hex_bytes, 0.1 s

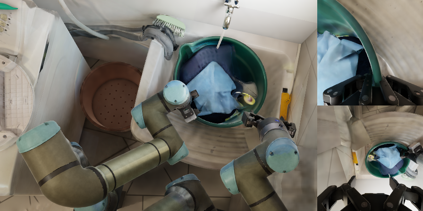R 322 1291 229, 10 88 47, -97 -2 23, 88. L 95 1613 335, 14 99 9, -88 16 -45, 7. Camera 1895, 0 98 20, 100 0 0

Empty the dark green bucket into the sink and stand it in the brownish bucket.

8008008008008008000007FF7EA7B4800800800FFF
